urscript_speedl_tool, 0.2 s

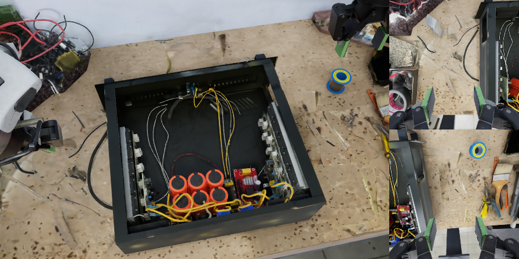R 298 496 450, 6 100 -6, 98 -5 18, 64. L -257 496 244, -10 94 33, 98 3 21, 63. Camera 771, 0 87 49, 100 0 0

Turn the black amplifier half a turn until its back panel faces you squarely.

speedl(in_tool([0.001, -0.006, 0.003, 0.00, 0.00, 0.00]), a=5) # right
rq_move(68) # right
speedl(in_tool([-0.003, 0.006, 0.004, -0.02, 0.01, 0.01]), a=5) # left
rq_move(70) # left
